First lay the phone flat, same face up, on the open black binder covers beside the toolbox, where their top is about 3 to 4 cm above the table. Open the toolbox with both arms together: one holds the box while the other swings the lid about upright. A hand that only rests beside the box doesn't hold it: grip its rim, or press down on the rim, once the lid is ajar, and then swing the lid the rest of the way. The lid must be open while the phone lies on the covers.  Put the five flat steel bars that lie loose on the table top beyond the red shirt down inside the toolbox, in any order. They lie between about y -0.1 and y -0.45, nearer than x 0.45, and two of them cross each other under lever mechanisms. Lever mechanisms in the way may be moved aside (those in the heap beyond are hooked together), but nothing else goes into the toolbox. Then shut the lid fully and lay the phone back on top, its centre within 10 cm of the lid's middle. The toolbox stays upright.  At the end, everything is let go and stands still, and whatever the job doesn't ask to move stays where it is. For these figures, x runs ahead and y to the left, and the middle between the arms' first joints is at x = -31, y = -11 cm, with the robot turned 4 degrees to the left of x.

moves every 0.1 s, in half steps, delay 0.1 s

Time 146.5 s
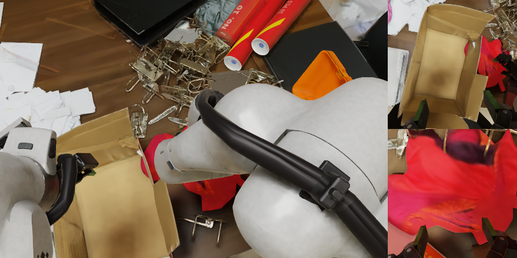C562 R505742354494600505595507469087e535588286 L441671308504595531574476563088e450583172

R491500568
R493500564499504497500
R495500565
R491498568499504497500
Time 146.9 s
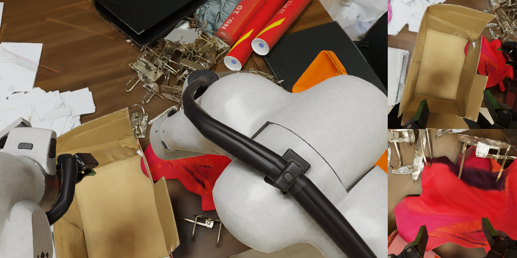C562 R503742369497600506594505467087e530593291 L441671308504595531574476563088e450583172

R492500566499504497500
R494502567500504496500
R491500568
R492500566499502497500
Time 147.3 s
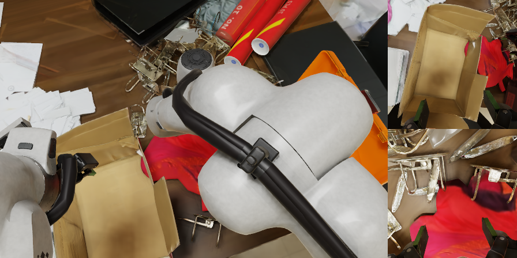C562 R501742383499600507593503464087e527599296 L441671308504595531574476563088e450583172

R494500567499504497500
R495500563
R492500555499502497500
R495500539
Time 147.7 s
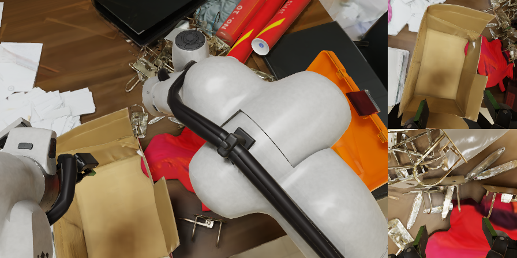C562 R500742397501600507593502462087e524606302 L441671308504595531574476563088e450583172

R497508529499502497500
R500514522
R500516520
R499510517500502500500
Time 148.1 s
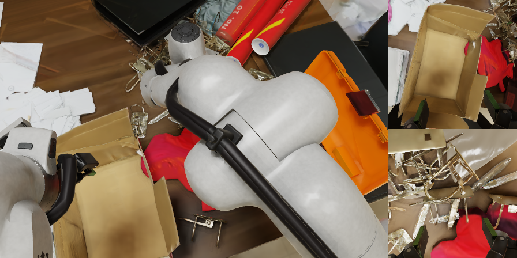C562 R499744403503600507592500461087e523610305 L441671308504595531574476563088e450583172

R497508512
R498508510
R498510510e506510516
R499508513
